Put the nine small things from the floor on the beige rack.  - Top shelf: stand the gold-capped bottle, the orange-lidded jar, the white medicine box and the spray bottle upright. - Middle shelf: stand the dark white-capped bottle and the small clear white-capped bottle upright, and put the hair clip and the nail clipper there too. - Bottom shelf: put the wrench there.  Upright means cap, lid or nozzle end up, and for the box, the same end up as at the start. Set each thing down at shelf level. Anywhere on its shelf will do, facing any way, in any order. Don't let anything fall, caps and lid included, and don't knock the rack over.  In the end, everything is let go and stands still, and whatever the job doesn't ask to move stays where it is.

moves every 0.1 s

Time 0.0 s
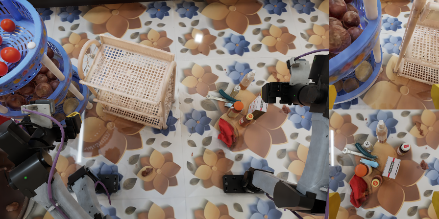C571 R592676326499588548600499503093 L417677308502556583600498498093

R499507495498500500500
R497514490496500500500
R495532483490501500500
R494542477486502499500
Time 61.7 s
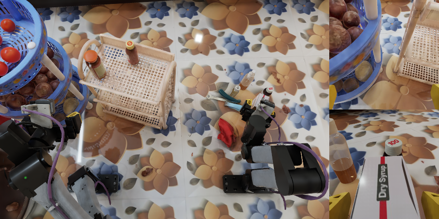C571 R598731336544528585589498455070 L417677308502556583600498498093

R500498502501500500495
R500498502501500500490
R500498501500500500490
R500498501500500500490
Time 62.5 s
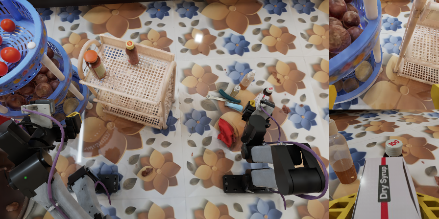C571 R598731337544528586589499455043 L417677308502556583600498498093

R500499501500500500490
R500499501500500500490
R500499501500500500490
R500499501500500500495
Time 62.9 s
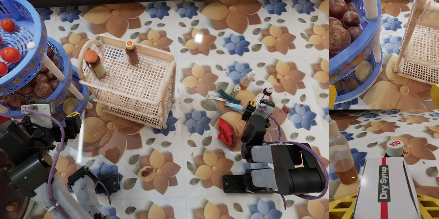C571 R597731337543528586589499455039 L417677308502556583600498498093

R500500500500500500495
R500493501500500500495
R500486503501500500505
R496476502501499500500
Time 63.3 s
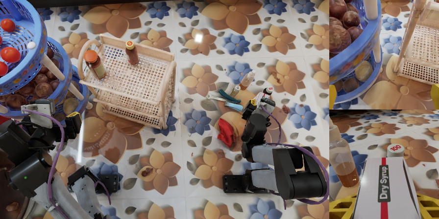C571 R597728338543526586589500455039 L417677308502556583600498498093

R493472500500497500500
R489467494497496501500
R486465489494495502500
R477463483489491502500
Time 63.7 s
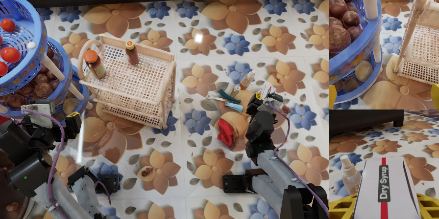C571 R596710338541519589590504457039 L417677308502556583600498498093

R470465478486489503500
R458471473481484503500
R451477469479482503500
R444480465477479503500
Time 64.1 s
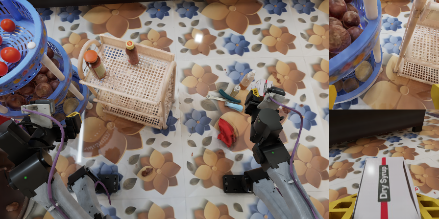C571 R581690333523525594597505475039 L417677308502556583600498498093

R442480461478479503500
R442479458480479503500
R445478457482481504500
R448478459484485505500
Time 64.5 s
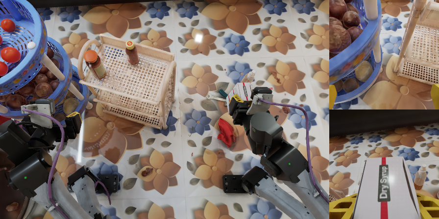C571 R557674321490536593599511507039 L417677308502556583600498498093

R449480462484487505500
R449479462486488507500
R451476463487490509500
R450473463488491512500
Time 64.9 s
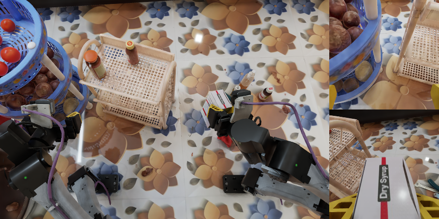C571 R534662308465545582593522528039 L417677308502556583600498498093

R449472464488492514500
R445473469489493515500
R442473474490494514500
R436472489496495512500
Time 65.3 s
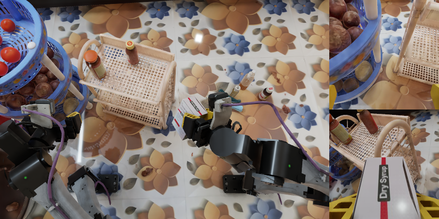C571 R513651299448546572584539537039 L417677308502556583600498498093

R431472499501494509500
R429475518509496504500
R426472530516497502500
R430473545525500497500
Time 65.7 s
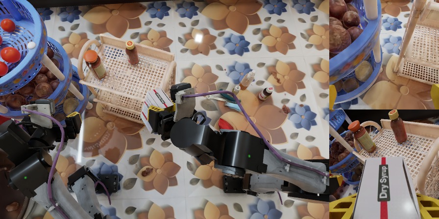C571 R490645304443540572582537544039 L417677308502556583600498498093

R436474557530504493500
R444480566532508490500
R448483569533511489500
R457493564529510490500
